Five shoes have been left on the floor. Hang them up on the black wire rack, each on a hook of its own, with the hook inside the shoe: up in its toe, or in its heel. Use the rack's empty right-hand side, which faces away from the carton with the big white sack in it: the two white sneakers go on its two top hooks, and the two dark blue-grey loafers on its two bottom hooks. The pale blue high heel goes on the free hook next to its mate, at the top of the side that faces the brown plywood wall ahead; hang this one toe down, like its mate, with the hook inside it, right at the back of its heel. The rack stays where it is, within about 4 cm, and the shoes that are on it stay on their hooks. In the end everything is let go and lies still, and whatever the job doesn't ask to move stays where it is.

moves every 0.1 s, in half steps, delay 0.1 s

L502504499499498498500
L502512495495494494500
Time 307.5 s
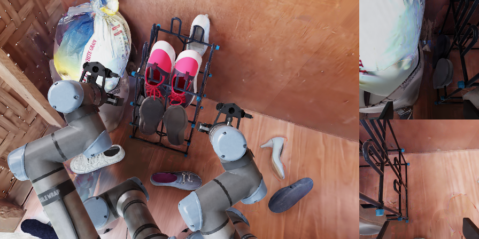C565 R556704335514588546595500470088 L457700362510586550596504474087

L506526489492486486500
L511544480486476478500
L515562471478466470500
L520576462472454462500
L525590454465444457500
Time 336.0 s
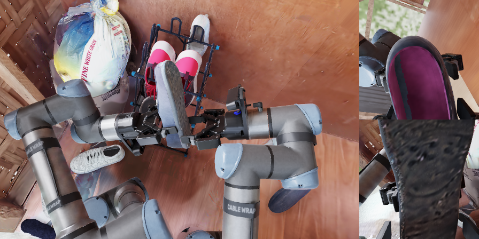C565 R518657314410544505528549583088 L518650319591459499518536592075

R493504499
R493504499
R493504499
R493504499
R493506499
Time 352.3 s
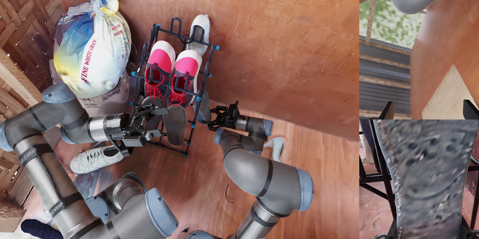C565 R560781384417543535540502592070 L510654319591458498518536592086

R504522498504504505490
R504520498504504505490
R504518498504504505490
R504518498503504503490
R504516498
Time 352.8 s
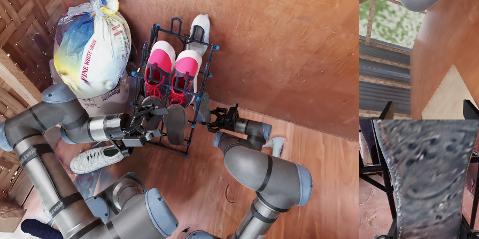C565 R560784384416540538541501591070 L510654319591458498518536592086

R504514498502502504490
R504514498
R504512498502502504490
R504510498
R504508498
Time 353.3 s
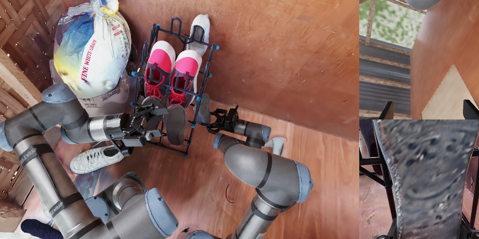C565 R561786384416538539542500591070 L510654319591458498518536592086

R504508498501502502490
R504508498501502502490
R504508498
R504508498503502503490
R504508498
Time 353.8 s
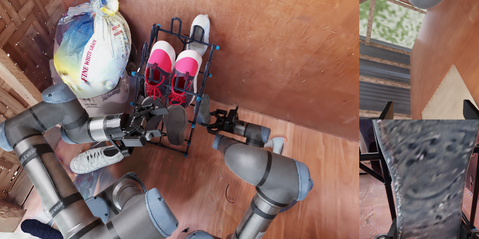C565 R561787384416537540543500590070 L510654319591458498518536592086

R504508498
R502508499
R502508499501502502490
R502508499
R502506499
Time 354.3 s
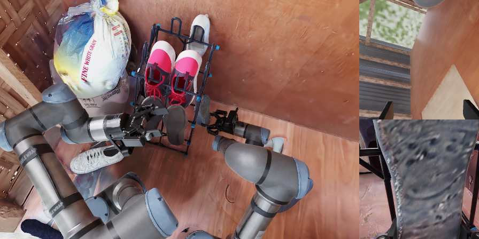C565 R561789384416536541544499590070 L510654319591458498518536592086

R504504498
R503502497
hold
hold
hold
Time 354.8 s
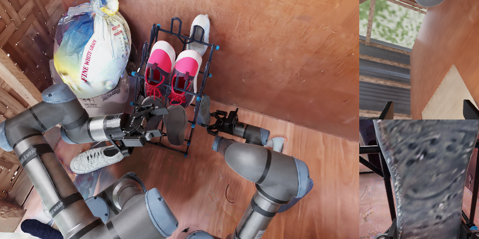C565 R561789384416536541544499590070 L510654319591458498518536592086

hold
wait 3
R499500503501500502519
R499500503501500502519
R499500503501500502519
R501500502500500500519
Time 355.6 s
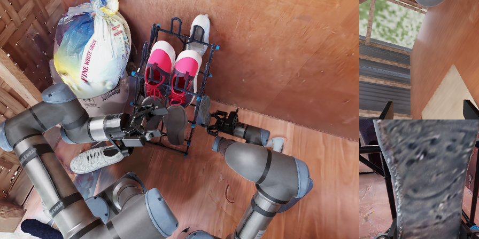C565 R561789384416535542544500590071 L510654319591458498518536592086

R501500502500500500515
hold
hold
hold
hold
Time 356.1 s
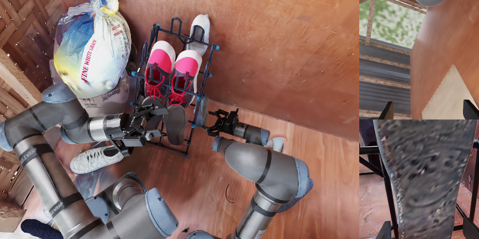C565 R561789384416535542544499590088 L510654319591458498518536592086

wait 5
R508486494500500496500
R517470490498500490500
R526454484496500486500
R531444482497500484500
R535440480496500482500
R537438479496500482500
R531428482495500485500
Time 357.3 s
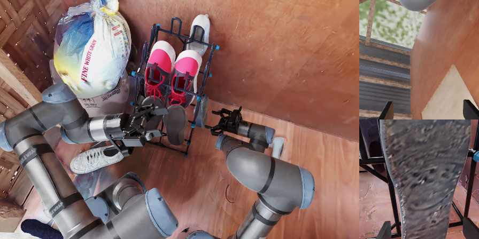C565 R565783382419541541544498590088 L510654319591458498518536592086

R528420483496500486500
R518406487498500490500
R512394492499500494500
R507414497
R504438498
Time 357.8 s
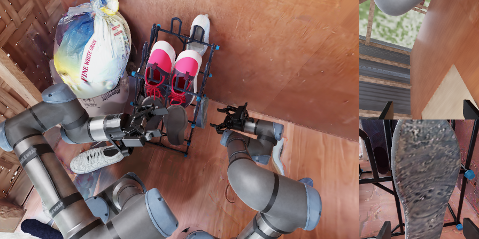C565 R569771380421547540544497590088 L510654319591458498518536592086

R502462499
R500480500
R500488500
R500494500
hold
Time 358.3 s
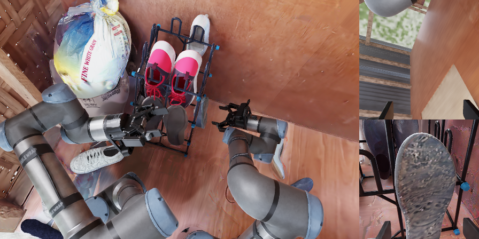C565 R569765380422548540544497590088 L510654319591458498518536592086

hold
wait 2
R520504495499502494500
R569508478501508478500
R636512447499512454500
R700512408496516434500
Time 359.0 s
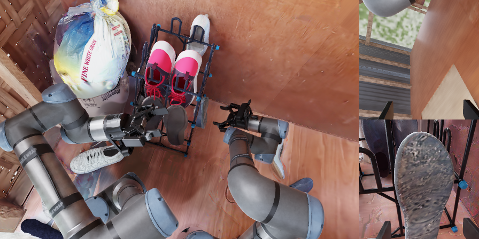C565 R572765379424550541545495589088 L510654319591458498518536592086

R741510369492518420500
R696506385493514435500
R684502373490510439500
R641500390489506452500
R599500418491504467500
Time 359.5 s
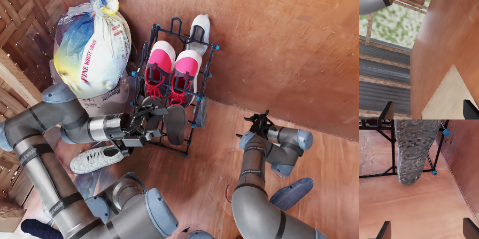C565 R602766364449573545547481586088 L510654319591458498518536592086

R560500444493502479500
R532500468495502489500
R514500483
R507502490
R502502495
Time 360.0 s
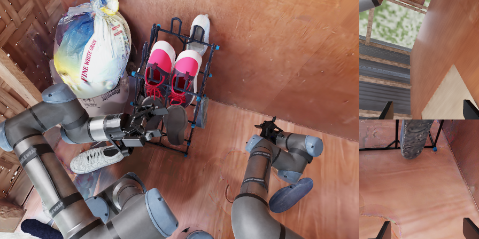C565 R612766356459580543546478586088 L510654319591458498518536592086

hold
hold
hold
R502502499502498499500
R513504494502496495500
R531506486505492487500
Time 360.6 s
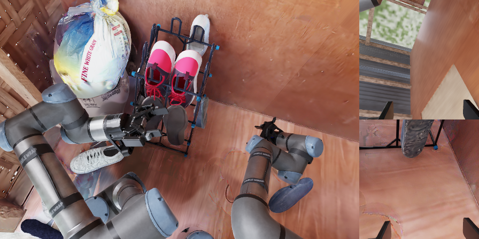C565 R612766355459581543546478586088 L510654319591458498518536592086

R553512476505486478500
R574516464508480468500
R594518451509474461500
R613520438509470452500
R629520426507464447500
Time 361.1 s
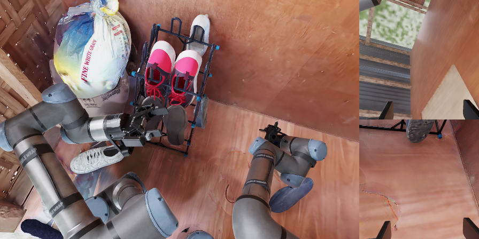C565 R621769351466584542536471589088 L510654319591458498518536592086

R641520414504460441500
R651520401501454438500
R656516390497452435500
R658514378493448435500
R656510370488446435500
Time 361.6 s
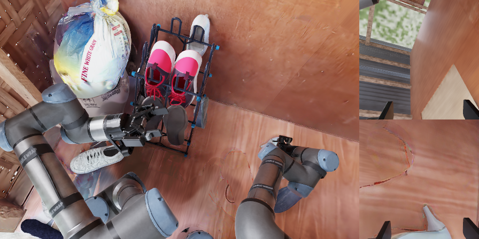C565 R642772337484591538506463593088 L510654319591458498518536592086

R651506364484446439500
R645502360480448441500
R636500359476448447500
R624496363474452452500
R610494369475456459500
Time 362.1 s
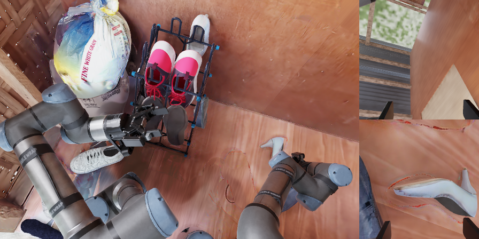C565 R664774316504596528470474592088 L510654319591458498518536592086

R595492380475460463500
R578492397478466470500
R562492415480472476500
R544494438485480482500
R528494461491488489500
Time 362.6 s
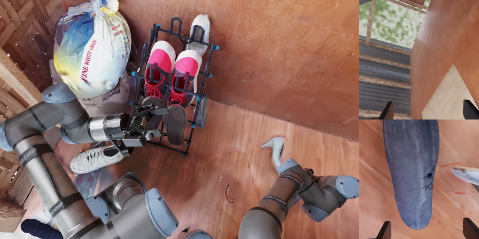C565 R677773299517597518449493586088 L510654319591458498518536592086

R517496479495492494500
R508498490
R505498496
hold
hold
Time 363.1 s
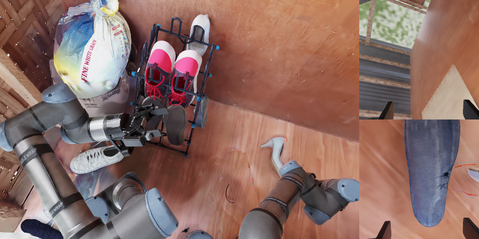C565 R680773295520597516445498583088 L510654319591458498518536592086

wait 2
R502508504
R501516506
R501524508498502501500
R500532509
R498534510
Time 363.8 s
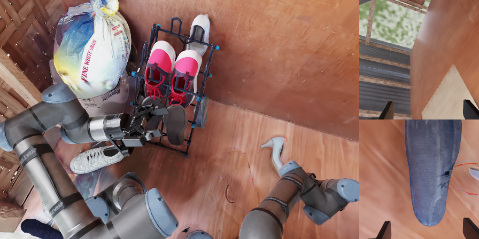C565 R681774295520597516445498583088 L510654319591458498518536592086

R497530508
R497532508
R498532510498502501500
R498534510
R498534510
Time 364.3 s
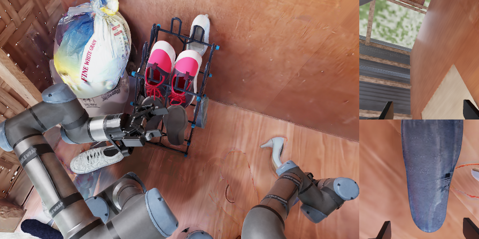C565 R681778296520597515446498584088 L510654319591458498518536592086

R498536510
R498534510
R498534510498502501500
R498534510
R500534509
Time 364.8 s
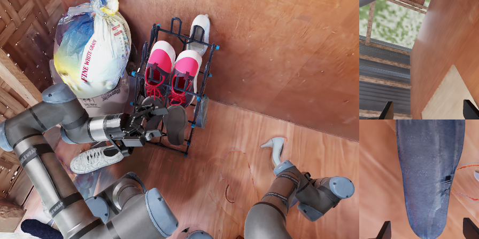C565 R681782298520597514446499584088 L510654319591458498518536592086

R500536509
R499532507
R499532507
R501530506
R501530506500502500500
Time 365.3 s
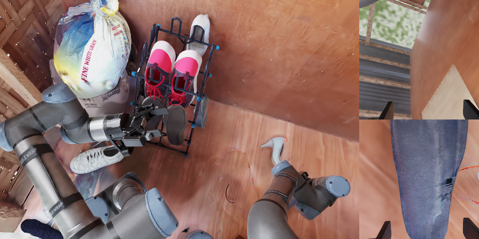C565 R681787299520597514447499585088 L510654319591458498518536592086

R500524504
R502524504
R502522504
R502522504
R502522504
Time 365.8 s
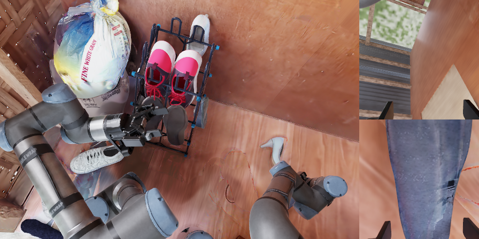C565 R681790299521597514447499585088 L510654319591458498518536592086

R501520502
R501520502
R501518502
R501518502
R501516502
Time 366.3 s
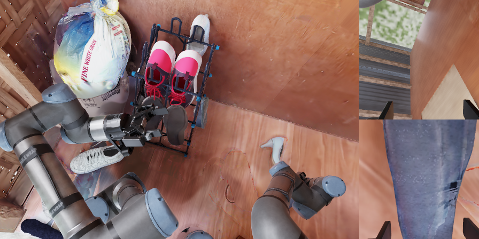C565 R682792300521597514447499585088 L510654319591458498518536592086

R499514503
R499514503
R499514503
R500514500
R500512500
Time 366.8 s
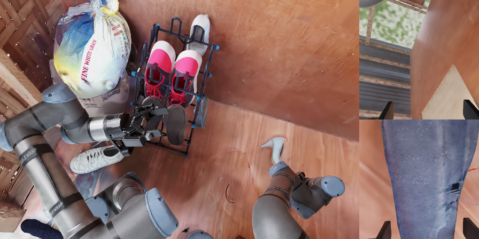C565 R682794300521597514447499585088 L510654319591458498518536592086

R500512500
R500512500
R499512503
R499512503
R498512501
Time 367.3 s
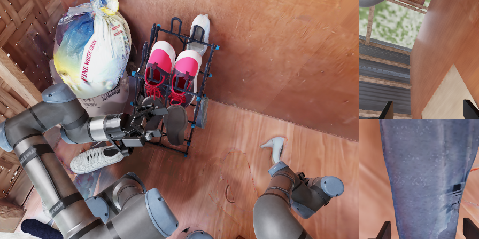C565 R682795300521597514447499585088 L510654319591458498518536592086

R500514500
R498512501
R498510501
R498508501
R498506501
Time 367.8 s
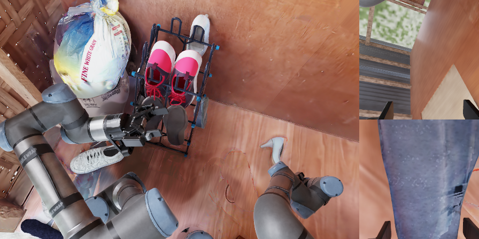C565 R682796300521597514447499585088 L510654319591458498518536592086

R498504501
R498504501
hold
hold
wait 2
R500498500500500500460
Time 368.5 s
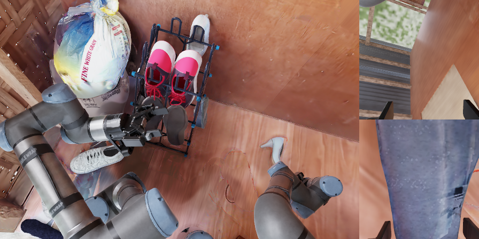C565 R682797300521597514447499585088 L510654319591458498518536592086

R500496500500500500460
R500496500500500500460
R502496499
R502494499500500500460
R502494499500500500460
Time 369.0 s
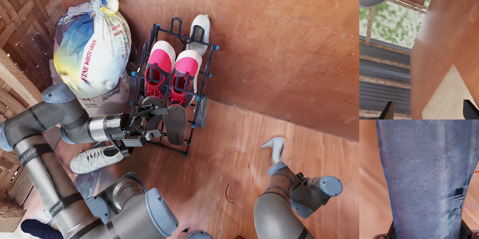C565 R682797300520597514447499585071 L510654319591458498518536592086

R503494501500500500460
R503494501500500500460
R503496501
hold
hold
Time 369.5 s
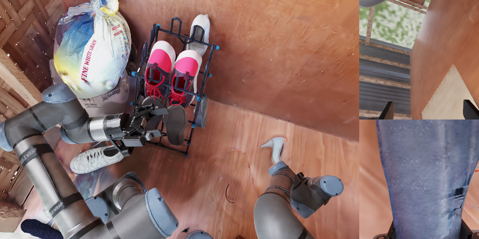C565 R682796300520597513447499585071 L510654319591458498518536592086

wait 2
R498480501
R496458502
R487424506
R481398511
R472374515
R466360517
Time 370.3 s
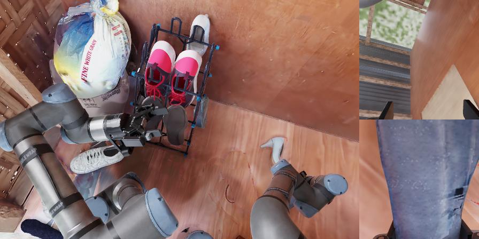C565 R681789301520597513447499585071 L510654319591458498518536592086

R464364518
R466372517
R475408513
R484440509
R490466507
